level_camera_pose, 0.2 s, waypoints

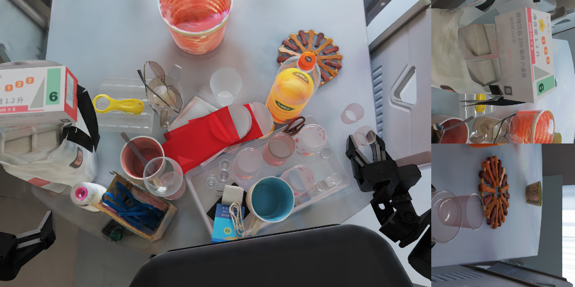R 348 872 219, -20 26 94, 98 0 21, 42. L -326 641 46, 9 60 80, 99 0 -11, 107. Camera 898, 0 97 23, 100 0 0
R587718305480526594598500521042 L418660261509560580599500489107

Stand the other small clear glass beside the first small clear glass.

R587719305480526594598500521031
